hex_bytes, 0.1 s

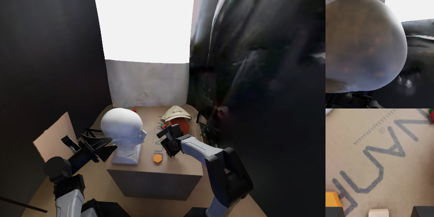R 67 772 385, -33 87 37, 75 0 67, 23. L -195 520 295, 64 -9 76, -1 -99 -10, 73. Camera 785, 2 71 70, 100 -3 0

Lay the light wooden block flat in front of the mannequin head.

800800800800800800FFF80080080080080080004E
